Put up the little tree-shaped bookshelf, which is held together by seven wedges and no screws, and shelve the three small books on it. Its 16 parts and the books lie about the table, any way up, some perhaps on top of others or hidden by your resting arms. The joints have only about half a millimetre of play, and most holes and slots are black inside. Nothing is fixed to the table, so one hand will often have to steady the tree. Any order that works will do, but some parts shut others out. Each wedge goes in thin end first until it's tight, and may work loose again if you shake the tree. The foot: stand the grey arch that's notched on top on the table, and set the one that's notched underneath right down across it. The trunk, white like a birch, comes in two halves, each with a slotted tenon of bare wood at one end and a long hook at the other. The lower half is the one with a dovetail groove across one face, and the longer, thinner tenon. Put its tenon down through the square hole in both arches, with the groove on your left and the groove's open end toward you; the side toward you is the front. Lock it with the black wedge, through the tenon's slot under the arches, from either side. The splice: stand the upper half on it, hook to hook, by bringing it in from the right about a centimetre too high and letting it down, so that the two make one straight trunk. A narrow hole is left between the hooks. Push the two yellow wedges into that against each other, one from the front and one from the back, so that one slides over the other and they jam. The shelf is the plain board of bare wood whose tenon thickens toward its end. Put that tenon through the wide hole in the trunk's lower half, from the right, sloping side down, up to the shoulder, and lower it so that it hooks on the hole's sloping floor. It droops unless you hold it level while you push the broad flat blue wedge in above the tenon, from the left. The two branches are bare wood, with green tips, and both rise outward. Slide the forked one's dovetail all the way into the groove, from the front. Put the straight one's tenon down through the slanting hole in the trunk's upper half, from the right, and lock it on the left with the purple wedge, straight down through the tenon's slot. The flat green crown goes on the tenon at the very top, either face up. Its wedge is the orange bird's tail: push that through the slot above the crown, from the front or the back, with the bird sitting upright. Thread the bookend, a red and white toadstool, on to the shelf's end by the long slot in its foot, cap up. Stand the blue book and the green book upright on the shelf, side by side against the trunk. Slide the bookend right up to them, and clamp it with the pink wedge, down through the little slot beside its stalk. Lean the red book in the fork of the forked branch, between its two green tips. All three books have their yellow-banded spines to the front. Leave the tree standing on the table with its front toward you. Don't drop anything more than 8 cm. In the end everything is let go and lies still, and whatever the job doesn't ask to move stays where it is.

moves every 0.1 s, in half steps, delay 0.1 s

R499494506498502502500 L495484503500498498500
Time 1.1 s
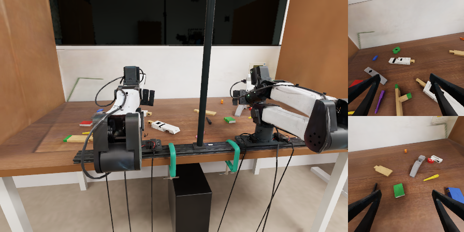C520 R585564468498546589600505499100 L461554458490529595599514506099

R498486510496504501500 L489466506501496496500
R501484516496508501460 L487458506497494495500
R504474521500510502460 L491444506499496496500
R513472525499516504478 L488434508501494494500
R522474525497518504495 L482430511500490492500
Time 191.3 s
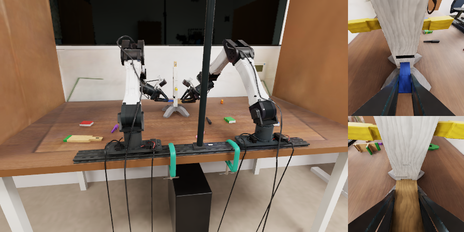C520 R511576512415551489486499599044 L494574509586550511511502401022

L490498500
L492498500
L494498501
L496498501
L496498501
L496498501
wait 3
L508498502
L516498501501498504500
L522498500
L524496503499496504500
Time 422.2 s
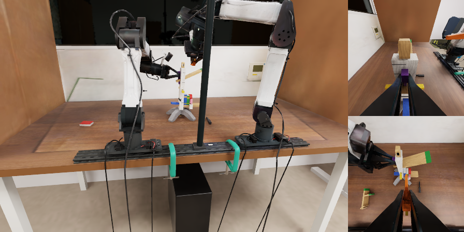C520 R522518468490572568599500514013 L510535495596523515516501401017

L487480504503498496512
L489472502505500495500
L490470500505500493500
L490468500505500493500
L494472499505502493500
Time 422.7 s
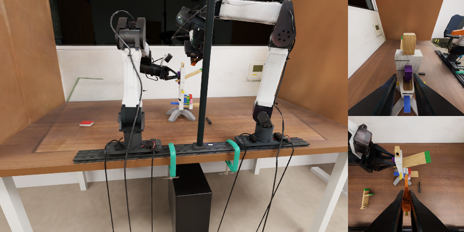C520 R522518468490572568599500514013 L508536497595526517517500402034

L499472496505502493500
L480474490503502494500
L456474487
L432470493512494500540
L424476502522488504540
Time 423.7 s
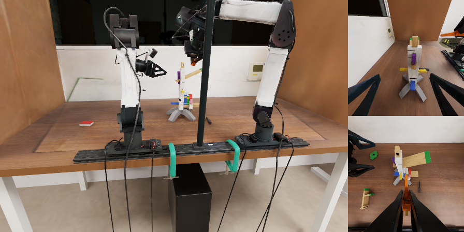C520 R522518468490572568599500514013 L488531497592524532531506405099

L435554508477464504500
L442548507477466504500
L443552509475464503500
L444558516475464503500
L449556512475466501500
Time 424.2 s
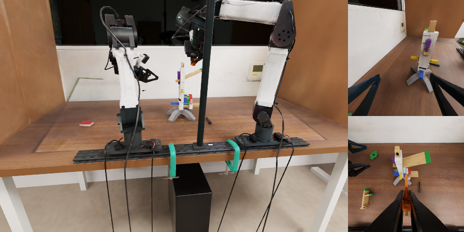C520 R522518468490572568599500514013 L475538501583527549550506414099

L446564514473464501500
L444572518473462501500
L446574518474462499500
L443582520474460499500
L439590523472456499500
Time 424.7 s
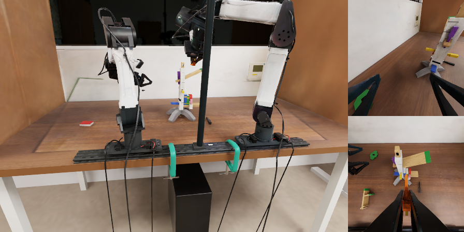C520 R522518468490572568599500514013 L464545507570531564566505425099

L446584518472462497500
L441584519472458497500
L436584524476456499500
L443582520476458497500
L441588521476456497500
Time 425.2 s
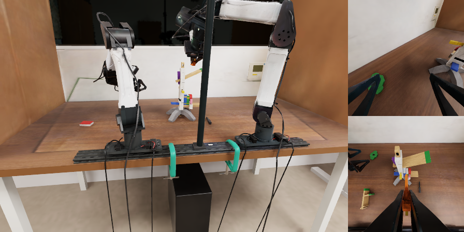C520 R522518468490572568599500514013 L451556514552537577582503443099

L436588524476454497500
L441584519478458498500
L442588523478456498500
L441588529480452500500
L451582523480458498500
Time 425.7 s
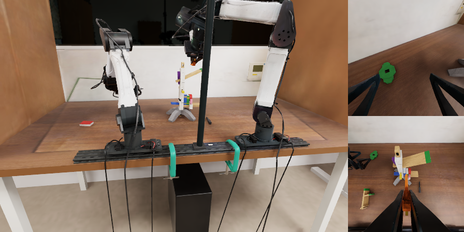C520 R522518468490572568599500514013 L442565520536541584592502460099

L452580529482456499500
L454572540485456501500
L457566543485458501500
L469556543487466502500
L478542541491472502500
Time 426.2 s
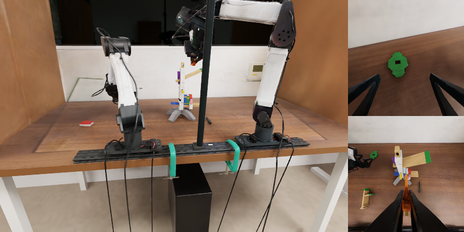C520 R522518468490572568599500514013 L433578527516548586598501481099

L486536538496478501500
L492532533496482501500
L495532526496484501500
L496528522496486501500
L498526520496488499500
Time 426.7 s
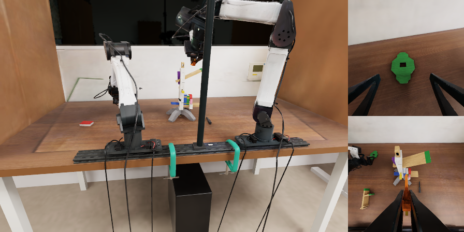C520 R522518468490572568599500514013 L431582533509549587599502489099

L498524520496488499500
L499526518496488499500
L499524516496490501500
L500522512496490501500
L500518508496492499500
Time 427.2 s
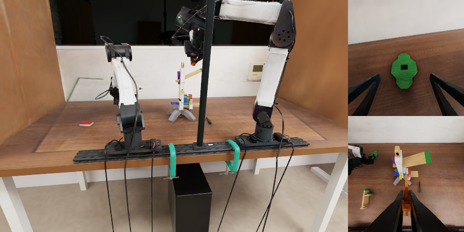C520 R522518468490572568599500514013 L430584536506550587600502492099

L501518504496492499500
L502520502496492499500
L502520502496492499500
L502520502496492499500
L502516500496494499500
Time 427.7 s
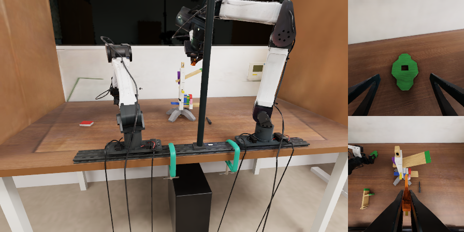C520 R522518468490572568599500514013 L430585537505550586600502493099

L500508500
hold
hold
hold
hold
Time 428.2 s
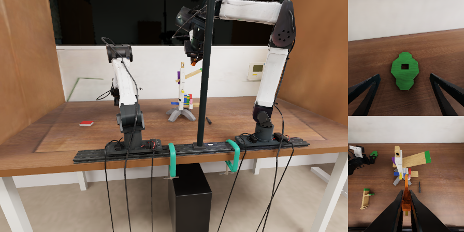C520 R522518468490572568599500514013 L430586537503551586600502496099

hold
L502510519502502500500
L503518535504504499500
L503518537
L502516531
L503506529
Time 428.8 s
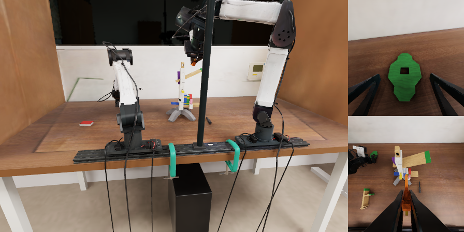C520 R522518468490572568599500514013 L430590541504551586600502495099

L501506527
L502506519
L501508515
L501508515
L501508516
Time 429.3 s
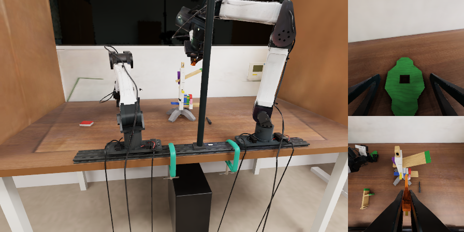C520 R522518468490572568599500514013 L430591546504549587600502494099

L500508512
L500508508
L500508508
L501506506
L500504502
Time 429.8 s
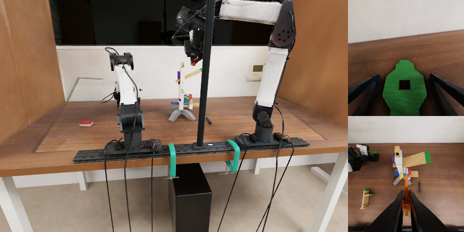C520 R522518468490572568599500514013 L430592548504549587600502494099

hold
hold
hold
hold
L498502500500500500461
